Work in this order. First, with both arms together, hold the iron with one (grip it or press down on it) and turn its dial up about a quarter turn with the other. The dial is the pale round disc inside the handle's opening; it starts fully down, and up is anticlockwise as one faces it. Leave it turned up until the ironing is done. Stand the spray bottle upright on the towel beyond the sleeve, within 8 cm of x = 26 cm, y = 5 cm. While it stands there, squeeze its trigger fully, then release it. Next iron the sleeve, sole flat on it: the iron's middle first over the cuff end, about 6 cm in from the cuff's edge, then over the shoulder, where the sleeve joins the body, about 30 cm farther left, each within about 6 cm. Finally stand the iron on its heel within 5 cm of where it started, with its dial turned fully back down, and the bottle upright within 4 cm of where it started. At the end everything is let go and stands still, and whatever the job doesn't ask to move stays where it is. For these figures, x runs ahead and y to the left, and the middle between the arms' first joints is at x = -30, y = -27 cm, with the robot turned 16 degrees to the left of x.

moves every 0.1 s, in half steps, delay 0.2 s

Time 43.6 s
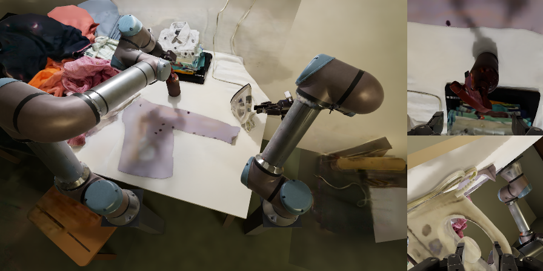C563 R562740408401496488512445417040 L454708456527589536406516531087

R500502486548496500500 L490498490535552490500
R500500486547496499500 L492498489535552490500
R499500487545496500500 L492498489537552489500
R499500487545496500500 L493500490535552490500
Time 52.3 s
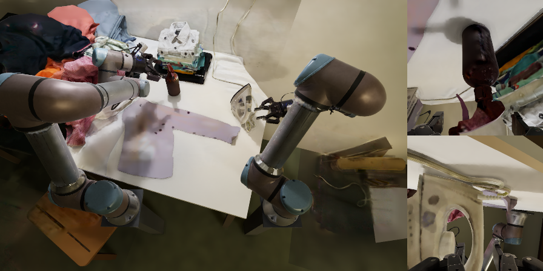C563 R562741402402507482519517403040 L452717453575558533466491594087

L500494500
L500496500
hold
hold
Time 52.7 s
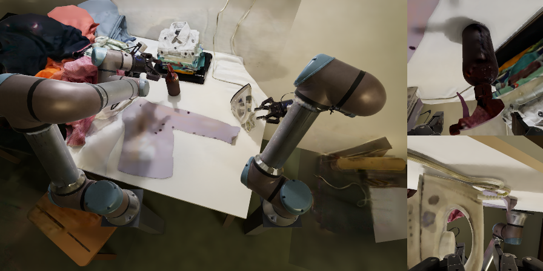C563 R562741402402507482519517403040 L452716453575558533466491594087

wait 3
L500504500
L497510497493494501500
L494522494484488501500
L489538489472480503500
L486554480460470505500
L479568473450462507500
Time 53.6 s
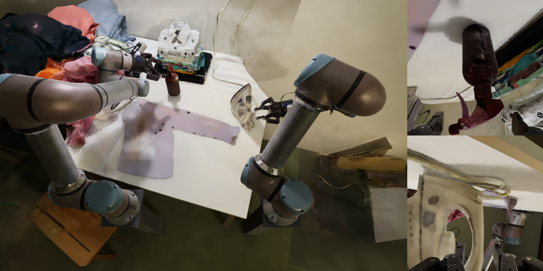C563 R562741402402507482519517403040 L451717453574559533464494593087

L473582464441452508500
L466592457433444512500
L459602447428436515500
L451608439425430518500
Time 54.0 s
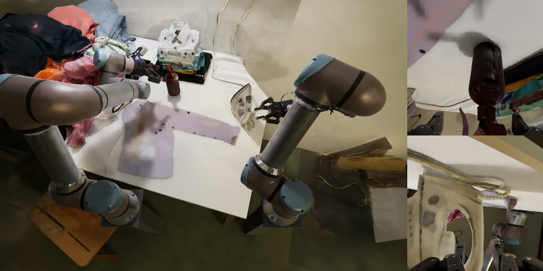C563 R562741402402507482519517403040 L449724450568566531451509587087

L444610429425424521500
L437612422425418524500
L430610415428416526500
L423606408432414531500
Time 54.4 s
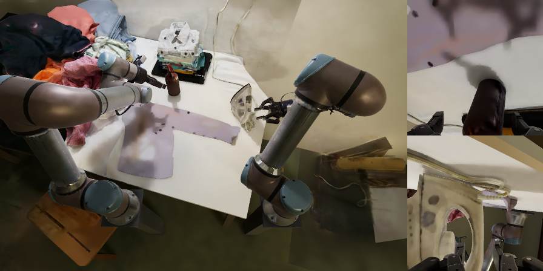C563 R562741402402507482519517403040 L444736444555579526428528564087

L419598403438412534500
L414590402443414536500
L412582402450416538500
L412572405456420538500
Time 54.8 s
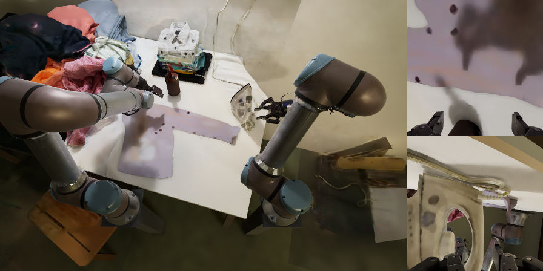C563 R562741402402507482519517403040 L435749433537591517409532525087

L416562409463426537500
L420552416470432535500
L428542425476440532500
L438534435481450530500
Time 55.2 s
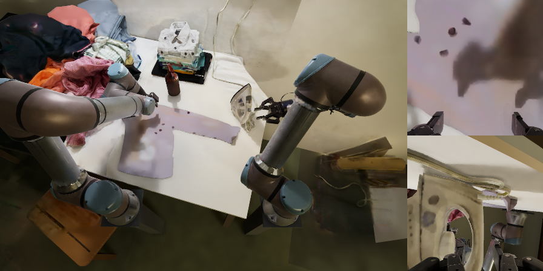C563 R562741402402507482519517403040 L425758422518598508403519488087

L448524447486460525500
L462518462490472518500
L475510474493482513500
L485506484496490507500
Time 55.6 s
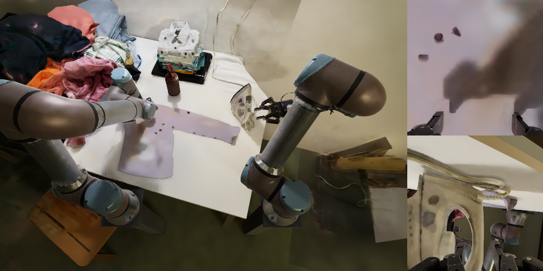C563 R562741402402507482519517403040 L417763414504600502406505465087

L493504490499494504500
L496502493
L499502496
hold
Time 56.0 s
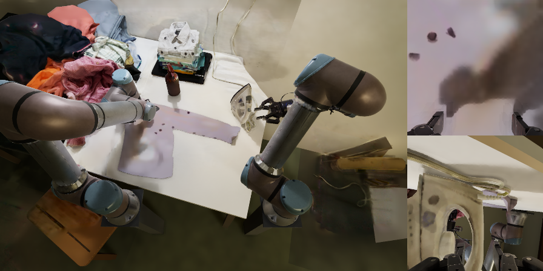C563 R562741402402507482519517403040 L415763412501600500408500460087

hold
hold
hold
hold
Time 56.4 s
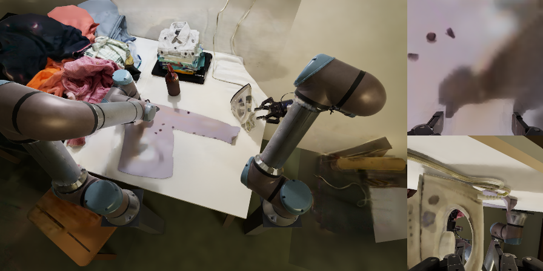C563 R562741402402507482519517403040 L415764412500600500409500459087

L500502500
L500504500
L500506500
L500506500
L499508499
L499510499
L499512499
L499514499
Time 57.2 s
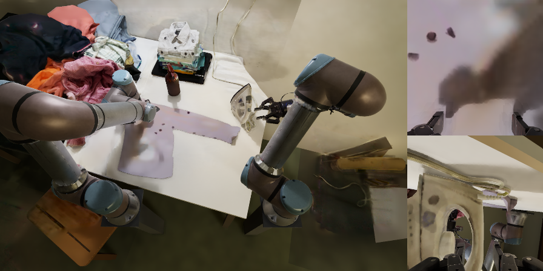C563 R562741402402507482519517403040 L415764412500600501409500459087

L499514499
L499514499
L499514499
L499512499
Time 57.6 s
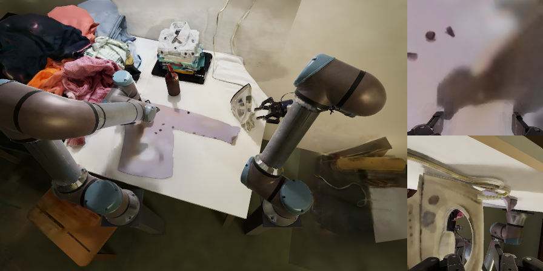C563 R562741402402507482519517403040 L415765412500600501409500459087

L499512499
L499512499
L499512499
L499514499
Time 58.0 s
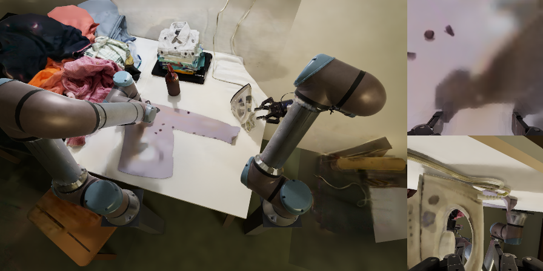C563 R562741402402507482519517403040 L415766412500600501409500459087

L499514499
L499514499
L499514499
L499512499
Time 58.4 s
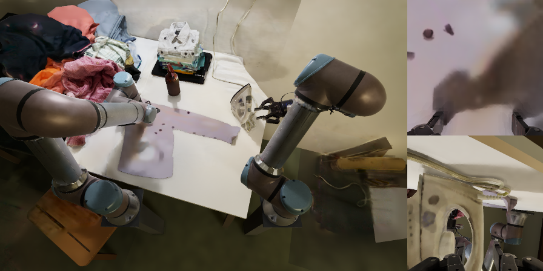C563 R562741402402507482519517403040 L415767412500600501409500459087

L499512499
L499512499
L497514497
L497514497
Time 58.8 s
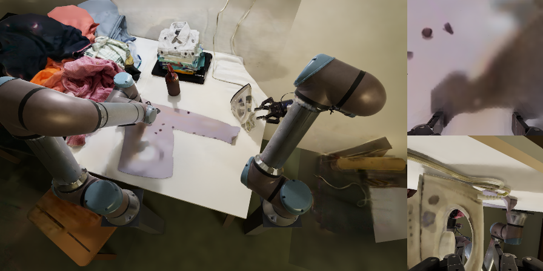C563 R562741402402507482519517403040 L415768412500600501409500459087

L500500500
L500500500
L500498500
L500496500
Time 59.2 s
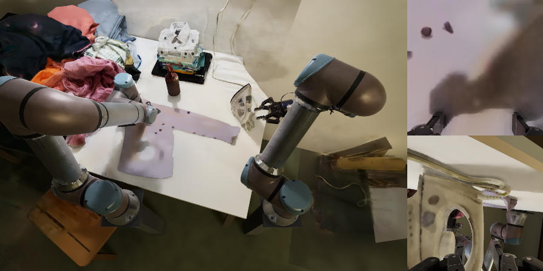C563 R562741402402507482519517403040 L415768412500600501409501459087

hold
hold
hold
hold
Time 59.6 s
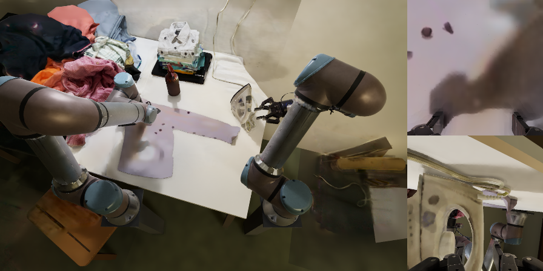C563 R562741402402507482519517403040 L415768412500600500409500459087

hold
R470502496
R414508484
R386510478
R398508479
R428506484
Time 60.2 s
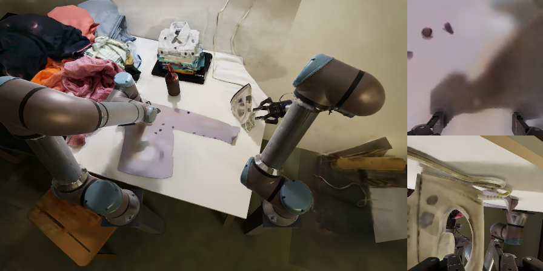C563 R556742401402507482519517403040 L415768412500600500409500459087

R459504490
R480502494
R492500497
hold
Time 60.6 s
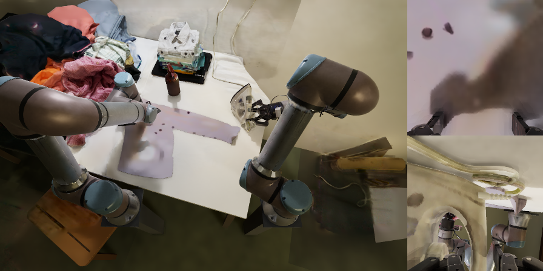C563 R548742399402507482519517403040 L415768412500600500409500459087

R504500501
R507500501
R508500503
R507500501
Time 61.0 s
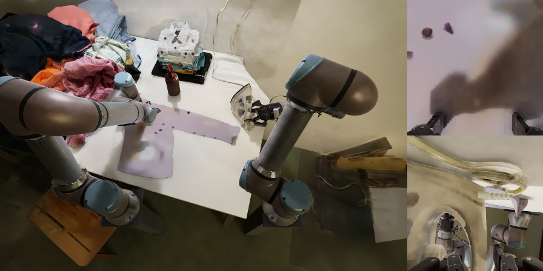C563 R547742399402507482519517403040 L415768412500600500409500459087

R506500503
hold
hold
hold
hold
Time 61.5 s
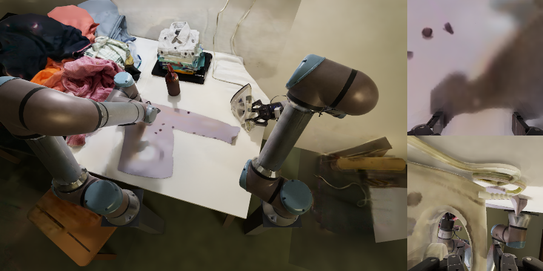C563 R548742399402507482519517403040 L415768412500600500409500459087

hold
R499500499500500500460
R499500499500500500460
R499500499500500500460
hold
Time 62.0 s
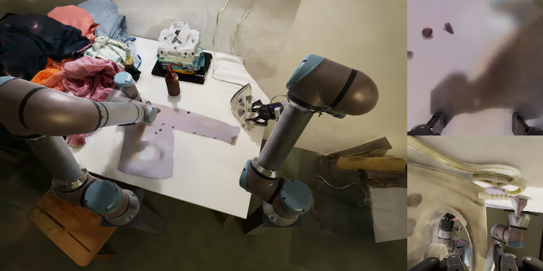C563 R548742399402507482519517403040 L415768412500600500409500459087

R499500499500500500472
R499498499500500500478
R500498500500500500478
R500498500500500500478
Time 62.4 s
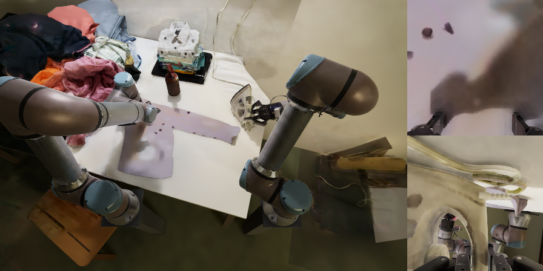C563 R547742399402507482519516403023 L415768412500600500409500459087

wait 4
R500492500
R500484500
R501460501
R501438501
R501408501
R501384501
R501364501
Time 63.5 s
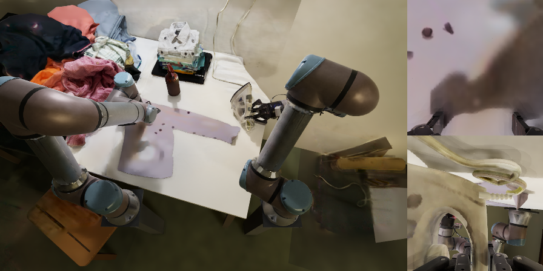C563 R547738399402507482519516403023 L415768412500600500409500459087

R500350500
R500382500
R500416500
R500452500
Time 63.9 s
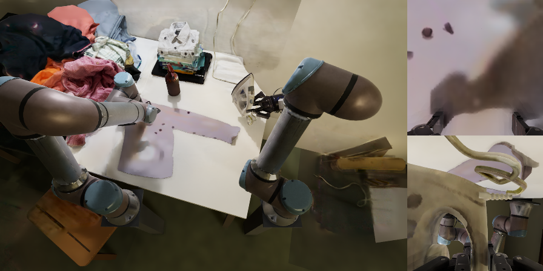C563 R547723399402507482519516403023 L415768412500600500409500459087

R501476501
R501490501
R501496501
hold
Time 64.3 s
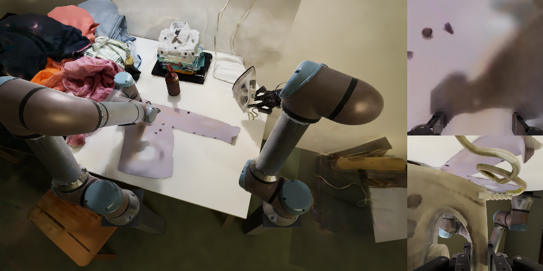C563 R547715399402507482519516403023 L415768412500600500409500459087

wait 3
R500502500497500500490
R496504499493500499490
R492506497483498497490
R484508496473496496490
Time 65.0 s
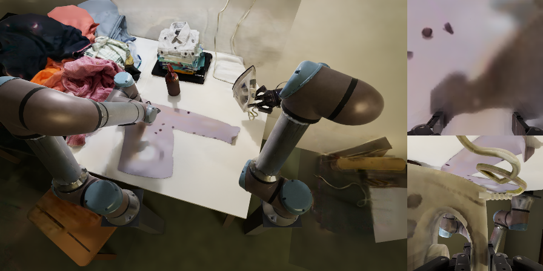C563 R547715399402507482519516403023 L415768412500600500409500459087

R477510491460492494490
R470512490451490493490
R466514488439486490490
R461516486431484487490
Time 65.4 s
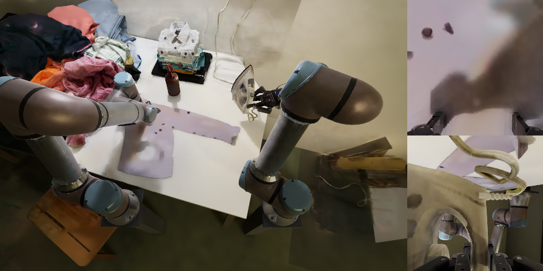C563 R546715399402507480520506402023 L415768412500600500409500459087

R456518484422482484490
R452520480415482480490
R451522478411480475490
R448524476407478471490
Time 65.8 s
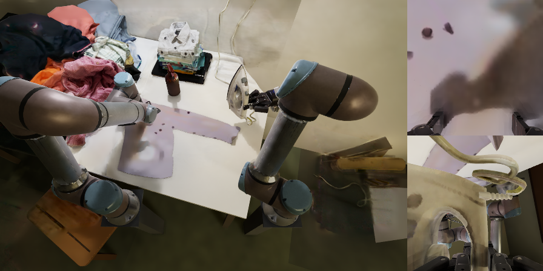C563 R542717397404505473526479406023 L415768412500600500409500459087

R446524474405476467490
R446526474404476465490
R446526471404476463490
R446526471407476460490
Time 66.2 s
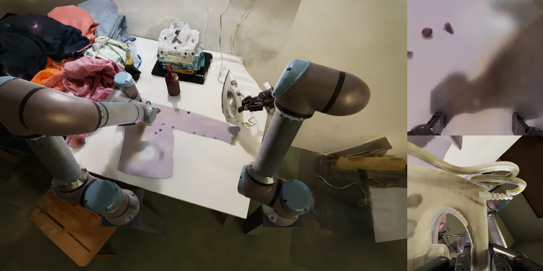C563 R536720395407503463529443423023 L415768412500600500409500459087

R449526471411476458490
R452524471414476458490
R455524471420476458490
R458522471427478460490
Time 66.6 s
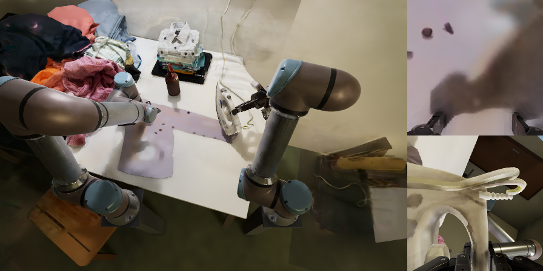C563 R529723392412502453523414454023 L415768412500600500409500459087

R462520473434478461490
R466518477442480467490
R472514480451484470490
R477512483461486477490
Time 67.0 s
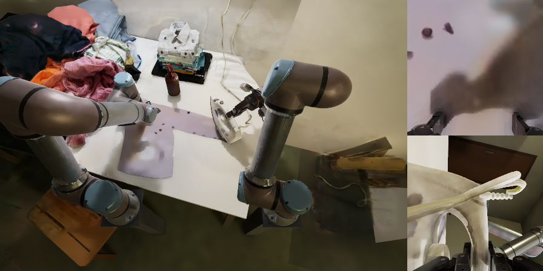C563 R524725388417500444510402485023 L415768412500600500409500459087

R483508486472490483490
R489506491480494489490
R493504493489496494490
R496502496493498496490
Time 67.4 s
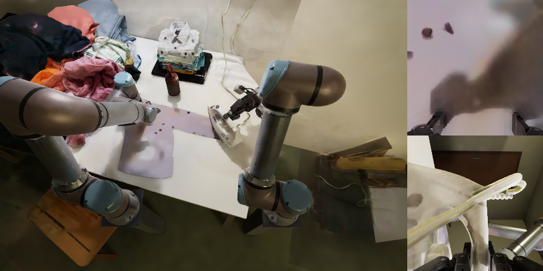C563 R522727386420499440500400502023 L415768412500600500409500459087

R497502497
hold
hold
hold
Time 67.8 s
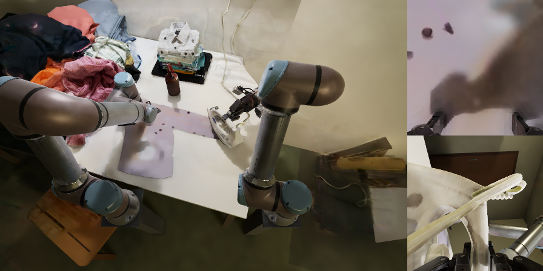C563 R521727386421498439498400506023 L415768412500600500409500459087

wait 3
R500508500
R500516500
R500522500
R500526500 L500502500
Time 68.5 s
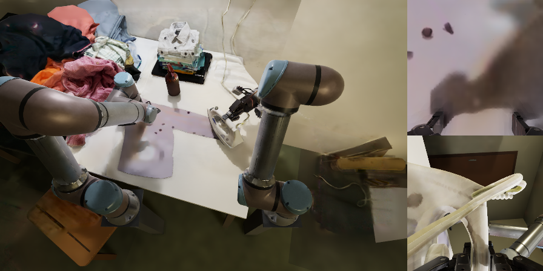C563 R521727386421498439497400506023 L415768412500600500409500459087

R500526500
R500524500
R500522500
R500520500
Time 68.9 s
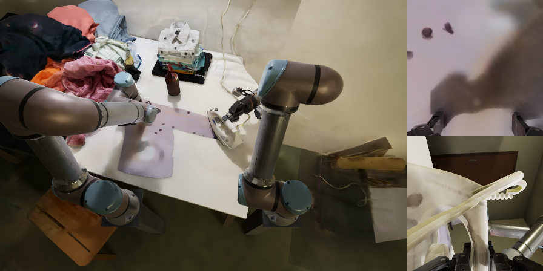C563 R521730386421498439497400506023 L415768412500600500409500459087

R500518500
R500516500
R500516500
R500514500
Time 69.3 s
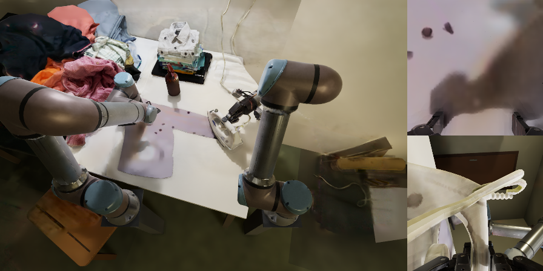C563 R521733386421498439497400506023 L415768412500600500409500459087

R500512500
R500512500 L500502500
R500510500
R500510500
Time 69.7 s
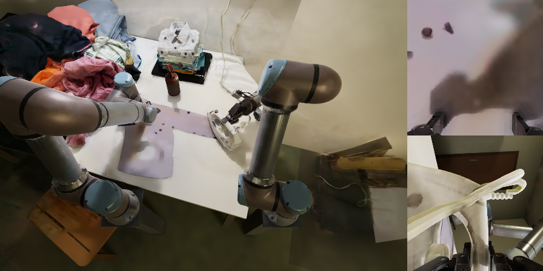C563 R521734386421498439497400506023 L415768412500600500409500459087

R500510500
R500508500
R500508500
R500508500
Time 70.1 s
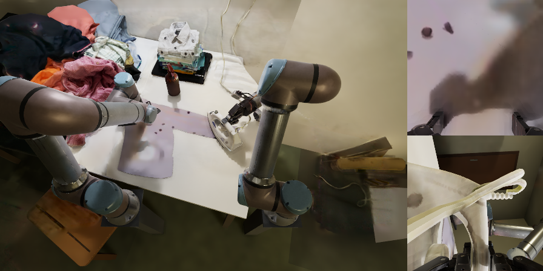C563 R521736386421498439497400506023 L415768412500600500409500459087

R500508500
R500508500
R500510500
R500508500
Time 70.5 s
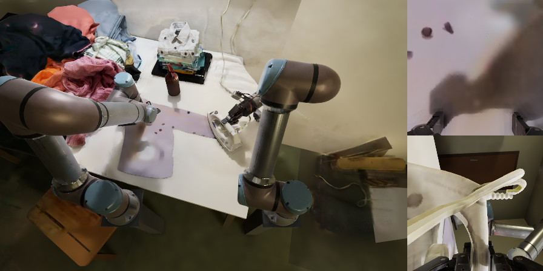C563 R521736386421498439497400506023 L415768412500600500409500459087

R500506500
R500504500
hold
hold
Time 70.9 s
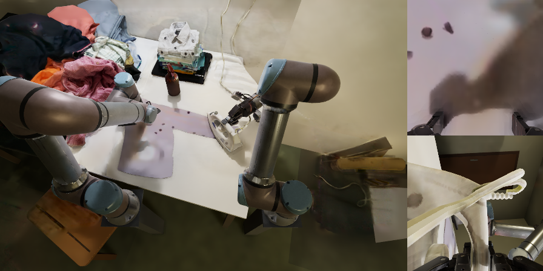C563 R521737386421498439497400506023 L415768412500600500409500459087

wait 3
R489500506 L500502497
R477500508
R466500511
R459500515
R455500517
R452500517
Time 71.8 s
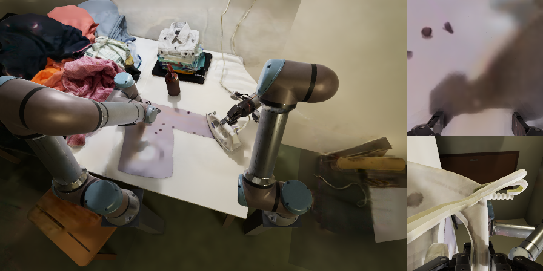C563 R519738386421498439498400506023 L415768413500600501409500459087

R452500517 L499502499
R456500515
R456500515
R455500517
